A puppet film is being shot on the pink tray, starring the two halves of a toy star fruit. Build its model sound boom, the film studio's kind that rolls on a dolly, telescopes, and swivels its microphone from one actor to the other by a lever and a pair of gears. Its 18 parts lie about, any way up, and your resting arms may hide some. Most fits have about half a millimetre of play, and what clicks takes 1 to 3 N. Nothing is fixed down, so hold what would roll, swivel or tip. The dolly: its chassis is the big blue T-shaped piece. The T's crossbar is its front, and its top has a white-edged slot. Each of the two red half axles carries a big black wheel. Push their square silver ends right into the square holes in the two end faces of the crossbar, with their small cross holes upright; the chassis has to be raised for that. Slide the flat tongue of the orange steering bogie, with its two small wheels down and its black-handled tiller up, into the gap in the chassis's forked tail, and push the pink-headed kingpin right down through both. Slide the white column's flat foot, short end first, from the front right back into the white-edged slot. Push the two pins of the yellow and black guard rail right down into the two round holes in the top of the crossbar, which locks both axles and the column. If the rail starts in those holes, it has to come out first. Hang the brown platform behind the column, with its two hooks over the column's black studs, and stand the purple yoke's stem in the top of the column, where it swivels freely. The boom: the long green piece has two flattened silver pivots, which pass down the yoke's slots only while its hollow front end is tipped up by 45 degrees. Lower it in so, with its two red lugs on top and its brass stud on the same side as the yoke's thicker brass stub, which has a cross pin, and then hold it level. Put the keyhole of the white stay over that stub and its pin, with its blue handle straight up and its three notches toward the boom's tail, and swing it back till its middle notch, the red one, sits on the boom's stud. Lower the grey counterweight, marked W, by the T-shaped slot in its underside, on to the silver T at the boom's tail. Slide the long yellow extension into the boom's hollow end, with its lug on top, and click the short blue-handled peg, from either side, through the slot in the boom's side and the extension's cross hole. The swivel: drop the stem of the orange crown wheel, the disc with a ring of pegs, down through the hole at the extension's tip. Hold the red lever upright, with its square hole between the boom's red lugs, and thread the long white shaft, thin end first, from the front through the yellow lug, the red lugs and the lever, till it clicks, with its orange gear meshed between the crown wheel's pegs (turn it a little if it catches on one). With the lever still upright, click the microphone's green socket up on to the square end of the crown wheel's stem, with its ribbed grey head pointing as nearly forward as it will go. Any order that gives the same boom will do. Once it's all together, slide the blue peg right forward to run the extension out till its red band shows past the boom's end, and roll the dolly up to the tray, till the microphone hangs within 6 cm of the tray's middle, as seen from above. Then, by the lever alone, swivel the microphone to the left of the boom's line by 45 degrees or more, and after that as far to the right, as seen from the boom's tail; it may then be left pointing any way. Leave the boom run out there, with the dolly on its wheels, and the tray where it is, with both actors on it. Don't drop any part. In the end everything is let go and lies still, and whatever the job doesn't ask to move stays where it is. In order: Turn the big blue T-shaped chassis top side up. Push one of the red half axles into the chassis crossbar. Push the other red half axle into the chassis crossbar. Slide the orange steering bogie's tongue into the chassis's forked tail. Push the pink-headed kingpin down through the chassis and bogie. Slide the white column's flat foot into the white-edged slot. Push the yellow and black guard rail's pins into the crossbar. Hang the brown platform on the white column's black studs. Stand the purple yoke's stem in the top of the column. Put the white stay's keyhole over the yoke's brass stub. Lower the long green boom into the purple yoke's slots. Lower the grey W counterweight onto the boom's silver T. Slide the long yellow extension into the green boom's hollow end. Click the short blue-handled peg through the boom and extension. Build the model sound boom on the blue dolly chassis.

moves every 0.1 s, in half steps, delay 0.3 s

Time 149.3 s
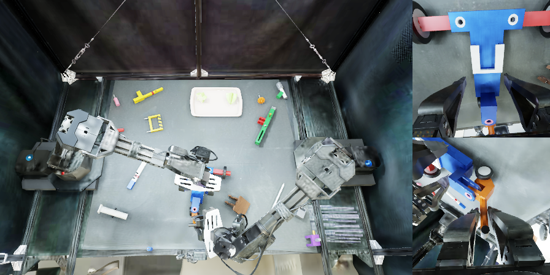C566 R489726279448572547506557418011 L491734304499600503599502487061

L452476560498532504500
L447488568499538506474
L444494569499540506474
L445494568498540506484
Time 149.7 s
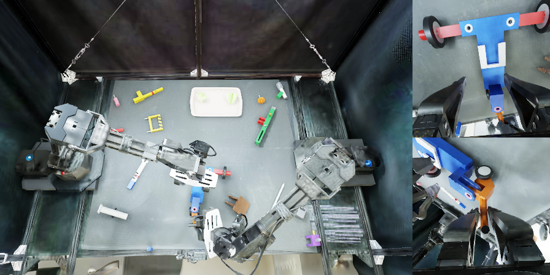C566 R489726279448572547506557418011 L487728308499600503597502474061

L440498568499542506500
L442498569499542506500
L443500567499542506500
L442500569499540506500
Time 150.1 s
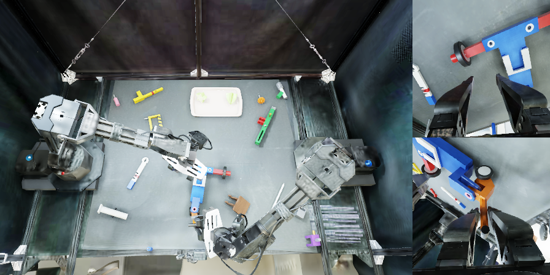C566 R489726279448572547506558418011 L478727317496600503587505452035

L442500569499540506500
L440500568499542506500
L440502568499542506500
L441504566499542508500
